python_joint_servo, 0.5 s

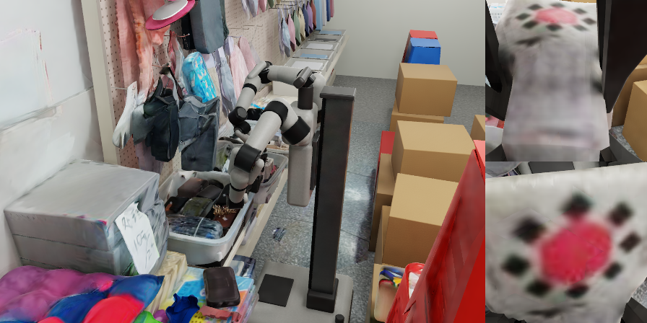R joints -92 21 -91 -116 -54 -68 -30, 173 15 856, -21 -7 -97, -93 33 18, 49. L joints -48 64 -102 -105 32 -51 -40, 169 25 825, -26 -96 -6, -96 26 1, 38. Camera -287 1737 1750, 26 -86 -43, -96 -29 0
right.servo_j([-1.605, 0.368, -1.594, -2.033, -0.942, -1.180, -0.521])
right.gripper.move(0.049)
left.servo_j([-0.839, 1.118, -1.774, -1.829, 0.566, -0.893, -0.696])
left.gripper.move(0.038)

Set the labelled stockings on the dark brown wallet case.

right.servo_j([-1.610, 0.371, -1.590, -2.033, -0.938, -1.185, -0.518])
right.gripper.move(0.062)
left.servo_j([-0.837, 1.115, -1.774, -1.829, 0.566, -0.887, -0.694])
left.gripper.move(0.031)
